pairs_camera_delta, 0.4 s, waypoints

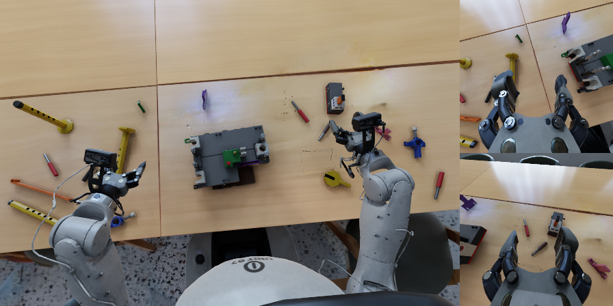R 366 -111 773, -26 -82 51, 96 -27 5, 78. L -303 28 721, 13 -65 75, 99 16 -3, 78. Camera 909, 0 -21 -98

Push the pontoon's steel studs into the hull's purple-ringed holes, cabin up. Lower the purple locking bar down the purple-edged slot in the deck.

R: position x=+47 y=-70 z=+47 rotation rx=-11.1 ry=+4.3 rz=+17.3 grip=-38 | L: position x=+91 y=-111 z=+55 rotation rx=-5.6 ry=-0.5 rz=-0.7 grip=-39
